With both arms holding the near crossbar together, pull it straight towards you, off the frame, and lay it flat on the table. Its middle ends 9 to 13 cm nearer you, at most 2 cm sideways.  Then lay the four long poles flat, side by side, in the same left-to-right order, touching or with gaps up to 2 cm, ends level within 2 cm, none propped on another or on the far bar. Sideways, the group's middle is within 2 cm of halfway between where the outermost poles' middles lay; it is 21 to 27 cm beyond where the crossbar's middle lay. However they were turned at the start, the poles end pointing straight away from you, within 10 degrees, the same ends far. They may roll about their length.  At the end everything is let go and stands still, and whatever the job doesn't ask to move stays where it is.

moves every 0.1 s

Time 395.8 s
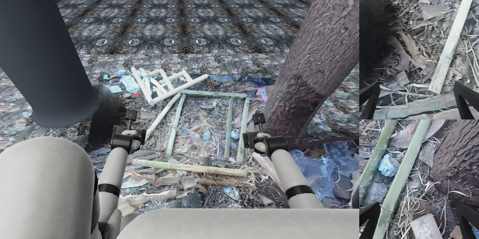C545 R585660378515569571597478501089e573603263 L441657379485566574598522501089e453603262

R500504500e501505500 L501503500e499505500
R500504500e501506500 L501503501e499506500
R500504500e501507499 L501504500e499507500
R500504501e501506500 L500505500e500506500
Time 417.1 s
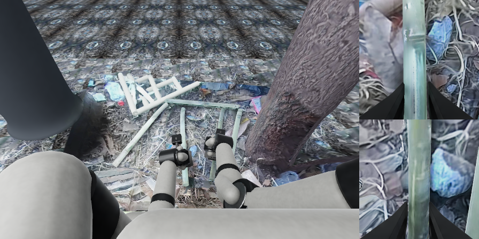C545 R541685366511592537597499475024e533595280 L503683359523584549596472503025e482607261

R500501499500501500477 L503501500
R499501500501500500477 L502501500
R499500501501500500477
L500500500501500499514
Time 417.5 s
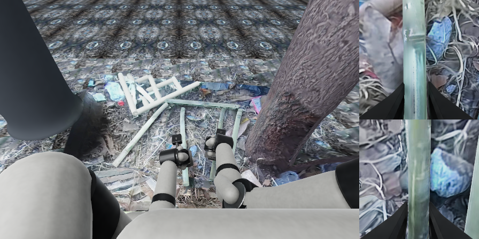C545 R541685366511592537597499475024e532595280 L504683359524584549596471504026e483607261

Re499500500 L500500499501500500507e497501498
L498499499500500500505
L495493497
Re498499501 L493494497e496502496
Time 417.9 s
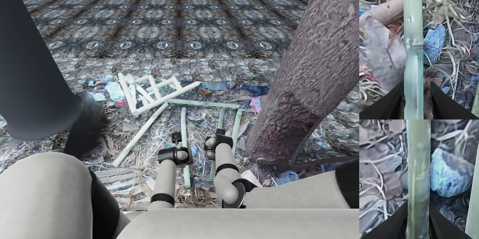C545 R541685366511592537597499475024e532595280 L504679361525582551595469504032e482607260

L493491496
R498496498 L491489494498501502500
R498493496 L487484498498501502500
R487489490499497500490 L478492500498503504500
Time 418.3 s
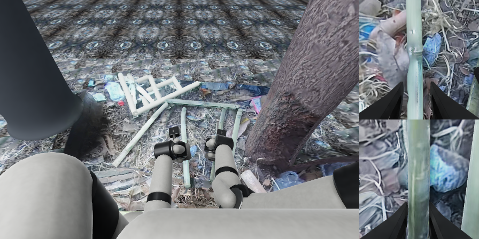C545 R540684364511592537597498474024e530597277 L501672362525582551595470502032e480607260

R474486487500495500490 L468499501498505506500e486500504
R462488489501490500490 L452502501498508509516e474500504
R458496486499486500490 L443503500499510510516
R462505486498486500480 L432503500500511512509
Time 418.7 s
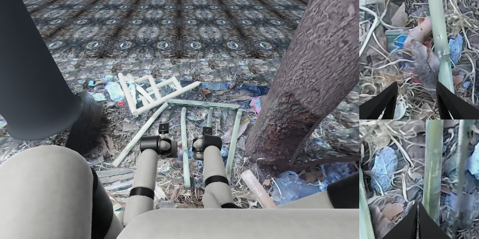C545 R523677363504591542600500490001e526600269 L484670363523584549597479490046e469607262

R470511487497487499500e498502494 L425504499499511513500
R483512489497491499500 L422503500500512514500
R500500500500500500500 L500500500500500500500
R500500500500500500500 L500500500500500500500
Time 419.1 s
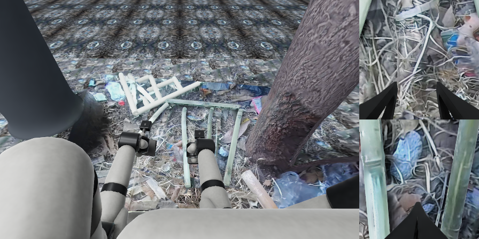C545 R518680360501592540600500498000e525600267 L468669365519585548598488482047e456604263

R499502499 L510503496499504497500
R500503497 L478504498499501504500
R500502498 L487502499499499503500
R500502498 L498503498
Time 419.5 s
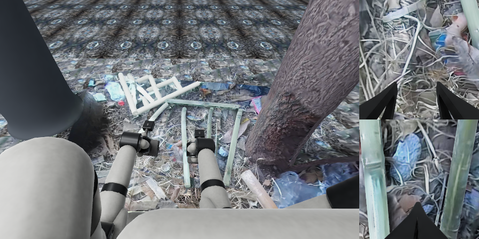C545 R518679360501591541600500498000e525600267 L467669365521585548597488479047e455604262

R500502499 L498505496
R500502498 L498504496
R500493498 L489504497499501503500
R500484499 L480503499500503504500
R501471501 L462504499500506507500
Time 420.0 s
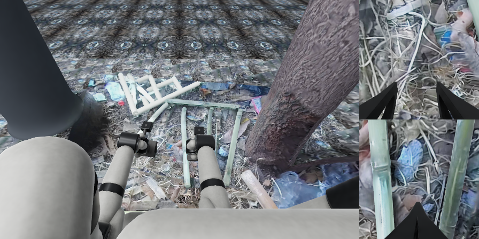C545 R517674361500591541600500499000e525600267 L463670364520586547597491477047e452602262

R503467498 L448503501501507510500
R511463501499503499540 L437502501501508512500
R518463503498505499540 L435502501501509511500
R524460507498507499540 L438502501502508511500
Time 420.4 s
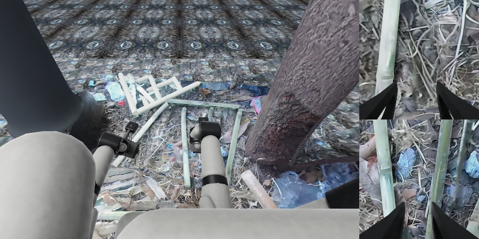C545 R521659361502592539600500495037e524600266 L441671365513587547594505465047e440597263

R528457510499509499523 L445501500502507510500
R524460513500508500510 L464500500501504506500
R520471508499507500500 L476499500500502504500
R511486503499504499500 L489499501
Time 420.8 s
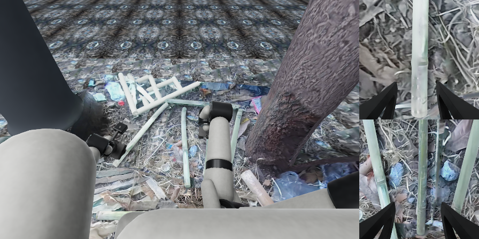C545 R529645366505592539599500486053e523597271 L428671365509588547591512460047e435593263

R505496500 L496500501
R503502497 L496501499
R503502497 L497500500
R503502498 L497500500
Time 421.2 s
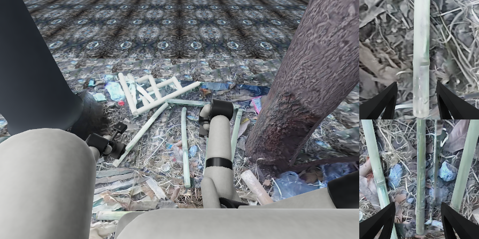C545 R530644366506592539599499485053e523597271 L428671365509588547591513460047e435593263

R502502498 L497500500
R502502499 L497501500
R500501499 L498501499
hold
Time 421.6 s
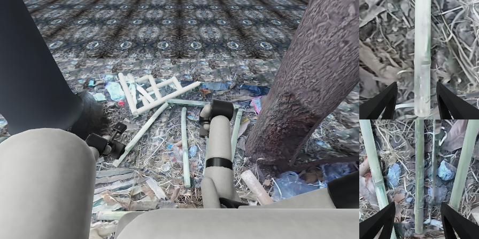C545 R530644366507592538599499485053e523597271 L427671365508588547591513460047e434593263

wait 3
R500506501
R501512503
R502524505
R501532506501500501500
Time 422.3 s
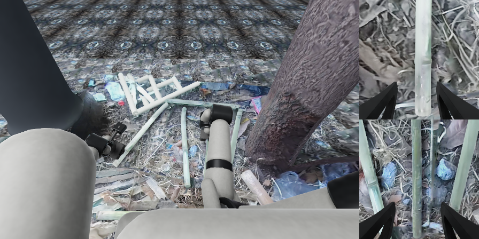C545 R532652365508593537599498484053e523597272 L427671365508588547591513460047e434593263

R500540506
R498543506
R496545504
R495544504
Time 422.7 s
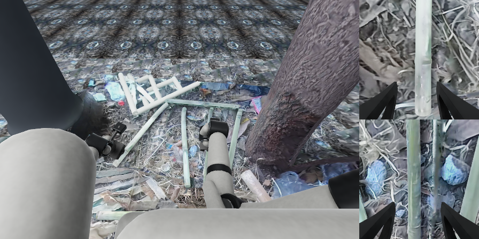C545 R533670366508593537599498484053e525597274 L427671365508588547591513460047e434593263

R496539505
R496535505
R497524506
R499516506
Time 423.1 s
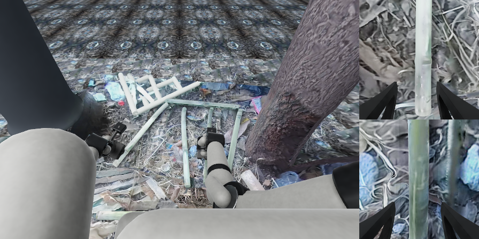C545 R531684366506593537599499484053e527595279 L427671365508588547591513460047e434593263

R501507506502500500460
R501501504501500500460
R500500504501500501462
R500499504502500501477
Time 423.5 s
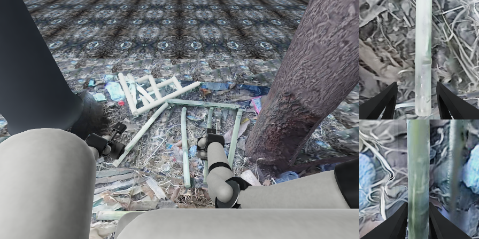C545 R531685366506593537599499485024e529594280 L427671365508588547591513460047e434593263

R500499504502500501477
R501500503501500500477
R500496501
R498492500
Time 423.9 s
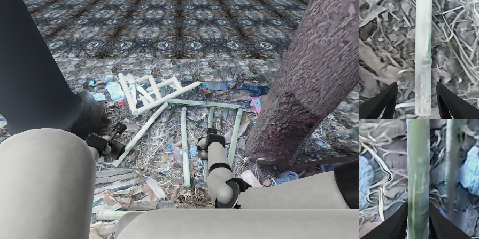C545 R532684366507593537599499484024e528594279 L427671365508588547591513460047e434593263

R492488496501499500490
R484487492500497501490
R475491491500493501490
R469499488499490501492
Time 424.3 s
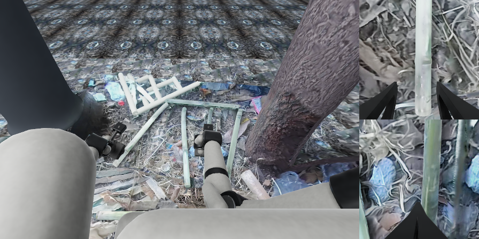C545 R525677367504591541600500491000e526597274 L427671365508588547591513460047e434593263

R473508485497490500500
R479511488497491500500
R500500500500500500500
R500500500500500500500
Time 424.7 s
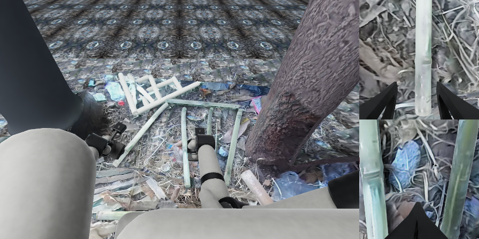C545 R519679364500592540600501498000e525598272 L427671365508588547591513460047e434593263

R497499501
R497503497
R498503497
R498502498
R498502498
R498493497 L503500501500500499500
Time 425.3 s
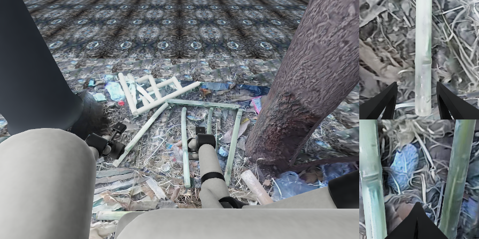C545 R519679364500592540600501498000e525598271 L427671365508588547591513460047e434593263

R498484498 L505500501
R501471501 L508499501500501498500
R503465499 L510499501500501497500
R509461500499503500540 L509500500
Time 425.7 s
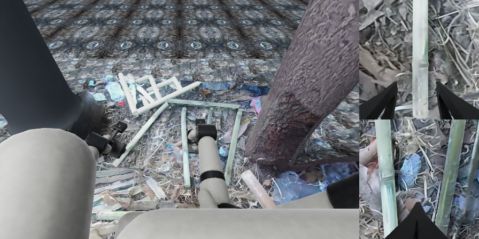C545 R518665365500592540600501498005e524598269 L429670365510587548590512459047e434593263

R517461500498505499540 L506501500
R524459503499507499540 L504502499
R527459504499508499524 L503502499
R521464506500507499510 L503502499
